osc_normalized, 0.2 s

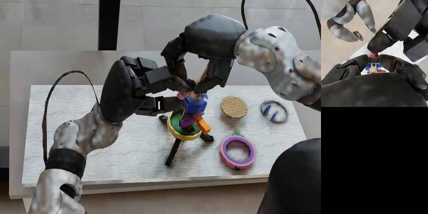R 300 47 284, -24 17 -96, 59 81 -1, 18, tips -19 86 122, -17 111 114, -53 60 56. L 283 63 281, 15 -99 -6, -6 -7 100, 27, tips 2 64 128, 2 99 131, 42 40 58. Camera -135 202 780, 61 -16 -78, -8 -99 14

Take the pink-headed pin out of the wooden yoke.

[-0.001, -0.002, -0.002, -0.003, 0.003, 0.003, 1.00, 0.000, 0.000, 0.000, 0.000, 0.000, 0.000, 0.000, 0.000, 0.000, 0.002, 0.000, 0.004, -0.010, -0.014, 0.001, 1.00, -0.009, 0.049, -0.013, -0.011, -0.042, -0.014, 0.000, 0.000, 0.000]
